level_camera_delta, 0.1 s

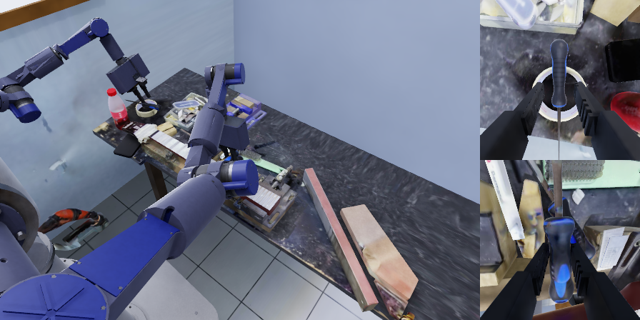R -30 737 690, 17 98 -12, 82 -21 -53, 21. L -373 737 1009, 39 90 -18, -41 0 -91, 30. Camera 806, 0 74 68, 100 0 0

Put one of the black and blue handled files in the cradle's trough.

R493476514508528499479 L488449506500500499514
